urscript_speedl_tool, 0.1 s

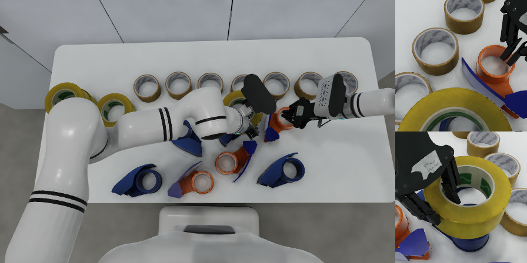R 235 731 234, -54 82 17, 30 0 95, 0. L 128 722 203, 37 90 22, 51 0 -86, 28. Camera 849, -4 97 24, 100 4 0

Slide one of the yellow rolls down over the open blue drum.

speedl(in_tool([-0.006, -0.001, -0.001, 0.00, 0.00, 0.00]), a=5) # right
rq_move(255) # right
speedl(in_tool([0.016, 0.020, 0.010, 0.00, 0.02, 0.06]), a=5) # left
rq_move(255) # left
